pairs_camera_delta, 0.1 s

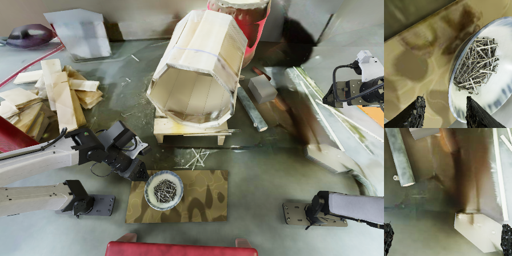R 444 -83 552, -2 7 100, 100 -1 2, 94. L -173 173 658, 49 61 63, 76 6 -65, 37. Camera 732, -2 -51 -86

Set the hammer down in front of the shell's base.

R: position x=-18 y=-15 z=+34 rotation rx=+3.5 ry=+0.3 rz=-1.5 | L: position x=-19 y=-17 z=-35 rotation rx=-1.8 ry=+0.7 rz=+1.4 grip=+1
